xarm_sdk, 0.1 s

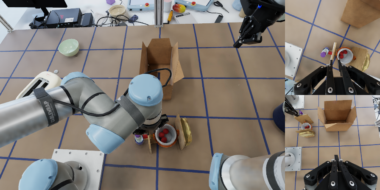R 486 -301 312, 1 26 -97, 100 -3 0, 0. L 185 27 165, 0 0 -100, 39 -92 0, 22. Camera 1 -2 775, 49 10 -87, 6 -100 -8
right.set_servo_cartesian([486.2, -301.1, 311.7, -179.9, -14.9, 88.5])
right.set_gripper_position(3)
left.set_servo_cartesian([185.1, 26.7, 164.6, -179.7, 0.0, 23.0])
left.set_gripper_position(213)

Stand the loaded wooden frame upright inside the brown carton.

right.set_servo_cartesian([486.1, -301.2, 311.5, -179.9, -14.9, 88.6])
right.set_gripper_position(0)
left.set_servo_cartesian([186.3, 31.8, 161.8, -179.7, 0.0, 18.1])
left.set_gripper_position(211)
